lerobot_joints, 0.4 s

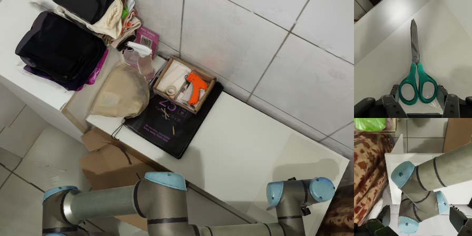R joints 46 -128 111 -96 -71 -40, 371 -326 427, 48 -1 -88, 0 100 -1, 88. L joints 34 -30 46 -106 -91 -15, 583 -353 13, 0 0 -100, 64 77 0, 60. Camera 248 -34 1454, 26 15 -95, 51 -86 0
{"right_j1.pos": 45.7, "right_j2.pos": -127.7, "right_j3.pos": 110.7, "right_j4.pos": -95.6, "right_j5.pos": -71.1, "right_j6.pos": -40.0, "right_grip.pos": 100, "left_j1.pos": 34.3, "left_j2.pos": -30.3, "left_j3.pos": 45.9, "left_j4.pos": -106.1, "left_j5.pos": -90.5, "left_j6.pos": -15.0, "left_grip.pos": 69}

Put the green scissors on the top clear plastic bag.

{"right_j1.pos": 45.7, "right_j2.pos": -127.7, "right_j3.pos": 110.7, "right_j4.pos": -95.6, "right_j5.pos": -71.1, "right_j6.pos": -40.0, "right_grip.pos": 100, "left_j1.pos": 34.3, "left_j2.pos": -30.3, "left_j3.pos": 45.9, "left_j4.pos": -106.2, "left_j5.pos": -90.5, "left_j6.pos": -15.0, "left_grip.pos": 30}
